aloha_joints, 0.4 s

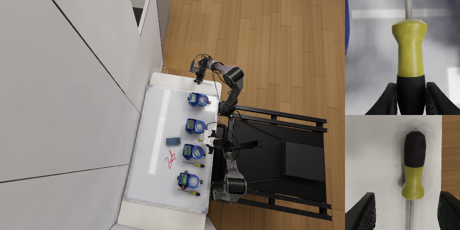R joints -41 101 -60 1 54 -37, 230 -509 76, -3 2 -100, -10 -99 -2, 46. L joints -84 103 -59 33 47 -106, 120 -25 80, 35 -10 -93, -2 -99 10, 21. Camera 342 119 1288, 4 -24 -97, -99 -16 0
[-1.472, 1.803, -1.021, 0.573, 0.818, -1.855, 0.20, -0.723, 1.768, -1.054, 0.022, 0.939, -0.638, 0.45]

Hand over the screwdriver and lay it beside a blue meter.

[-1.480, 1.815, -1.007, 0.606, 0.813, -1.868, 0.00, -0.732, 1.778, -1.056, 0.007, 0.932, -0.642, 0.46]
